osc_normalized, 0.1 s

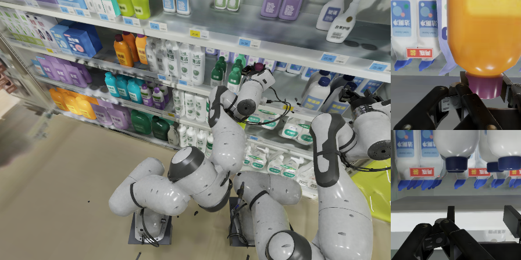R 306 -594 577, 93 -32 -21, 32 95 0, 65. L 541 -272 512, 94 -32 -15, 32 95 -1, 42. Camera -315 10 1140, 60 2 -80, 2 -100 -1

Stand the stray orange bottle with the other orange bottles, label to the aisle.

[0.000, 0.000, 0.000, 0.000, 0.000, 0.000, -0.48, -0.023, 0.008, 0.076, -0.010, -0.021, 0.000, 0.95]
